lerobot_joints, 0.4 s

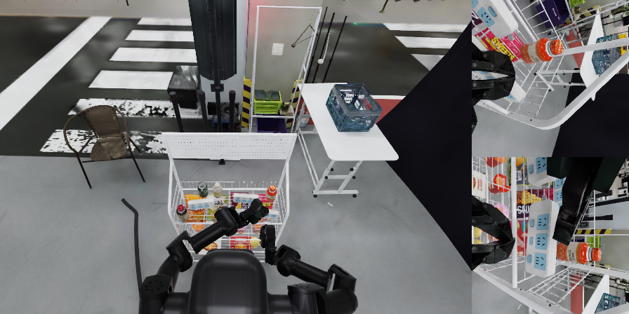R joints -20 -53 70 -109 -67 -3 -53, 467 -203 34, 84 -1 -55, -1 -100 0, 0. L joints -42 6 -61 -78 43 38 8, 548 -205 103, 54 -64 -54, -77 -64 0, 0. Camera -66 -13 1324, 64 0 -77, 2 -100 1
{"right_j1.pos": -20.5, "right_j2.pos": -53.3, "right_j3.pos": 70.2, "right_j4.pos": -109.5, "right_j5.pos": -67.0, "right_j6.pos": -3.0, "right_j7.pos": -53.2, "right_grip.pos": 0, "left_j1.pos": -41.9, "left_j2.pos": 5.5, "left_j3.pos": -61.5, "left_j4.pos": -77.8, "left_j5.pos": 42.8, "left_j6.pos": 38.1, "left_j7.pos": 8.5, "left_grip.pos": 0}

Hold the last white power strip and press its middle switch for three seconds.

{"right_j1.pos": -21.2, "right_j2.pos": -52.5, "right_j3.pos": 70.0, "right_j4.pos": -107.8, "right_j5.pos": -67.6, "right_j6.pos": -2.5, "right_j7.pos": -52.2, "right_grip.pos": 0, "left_j1.pos": -41.1, "left_j2.pos": 6.8, "left_j3.pos": -61.7, "left_j4.pos": -78.6, "left_j5.pos": 42.7, "left_j6.pos": 37.4, "left_j7.pos": 8.3, "left_grip.pos": 0}
